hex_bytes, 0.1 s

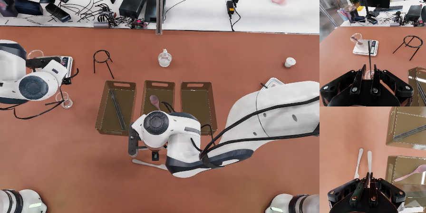R -2 888 247, -2 100 8, -2 -8 100, 8. L -437 794 513, -27 78 57, 96 14 25, 31. Camera 961, 2 89 45, 100 -2 0

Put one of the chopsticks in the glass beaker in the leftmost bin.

7B18607978077FB870FF17F48028628008017F6A61
